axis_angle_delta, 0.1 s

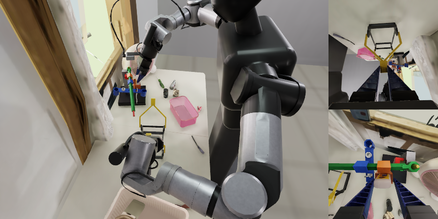R 465 -206 196, 46 15 -87, 33 -95 1, 57. L 328 189 194, 7 -71 -70, 100 8 1, 22. Camera 215 637 828, 8 -70 -71, -99 -12 1

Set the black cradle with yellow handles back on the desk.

right position: 0.0 0.0 0.0; rotation: 0.46 0.15 -0.87 0.1; gripper: 5.8
left position: -0.1 2.3 -0.6; rotation: -0.63 0.48 0.62 0.7; gripper: 2.1
